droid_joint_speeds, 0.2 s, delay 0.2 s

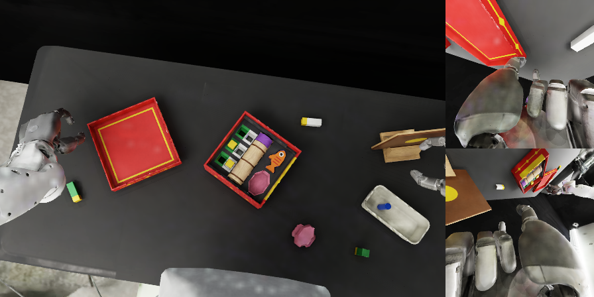R joints 125 -76 -58 93 -59 -14 21, 454 -332 238, 15 62 -77, -97 23 0, 47, tips -54 -66 198, -50 -123 198, -26 -77 96, -8 -80 90, 10 -87 79. L joints 113 -68 -67 90 -54 -35 -21, 420 456 69, 23 -17 -96, 61 79 1, 31, tips -48 76 194, -46 115 194, -25 79 99, -6 81 93, 14 87 84. Camera 257 46 1030, 19 3 -98, 18 -98 0

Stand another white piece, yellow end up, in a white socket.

[0.00, 0.00, 0.00, 0.00, 0.00, 0.00, 0.00, 0.49, 0.000, 0.000, 0.000, 0.000, 0.000, 0.000, 0.000, 0.000, 0.000, 0.000, 0.000, 0.000, 0.000, 0.000, 0.000, 0.13, -0.13, -0.24, 0.03, 0.24, -0.18, -0.13, 0.65, 0.000, 0.000, 0.000, 0.000, 0.000, 0.000, 0.000, 0.000, 0.000, 0.000, 0.000, 0.000, 0.000, 0.000, 0.000]
